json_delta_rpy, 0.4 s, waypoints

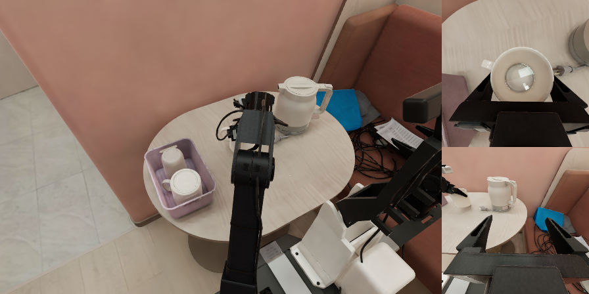R 125 -318 180, 100 2 -7, 2 -100 1, 101. L 430 48 95, 64 -18 -75, -28 -96 -1, 91. Camera -39 373 682, 58 -29 -76, -46 -89 -1

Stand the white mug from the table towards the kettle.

{"left": {"position": {"x": -74.3, "y": -38.6, "z": -2.8}, "rotation": {"roll": -1.1, "pitch": -1.9, "yaw": -11.5}, "grip": 0.49}}
